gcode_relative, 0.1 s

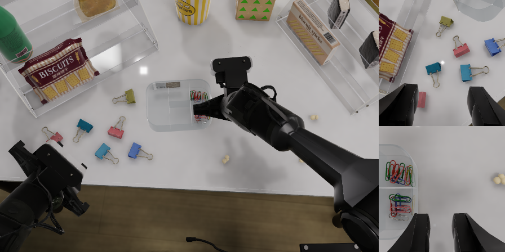R 352 -67 82, 42 5 -91, 12 -99 0, 18. L 204 238 143, 72 -16 -67, -57 -69 -45, 43. Camera 7 6 850, 36 1 -93, 4 -100 0

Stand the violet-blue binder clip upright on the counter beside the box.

T1 G91 G1 X0.0 Y0.0 Z0.0 A0.0 B0.0 C0.0 S17.7
T2 G91 G1 X1.7 Y-2.5 Z-4.7 A2.6 B2.3 C-1.8 S41.8
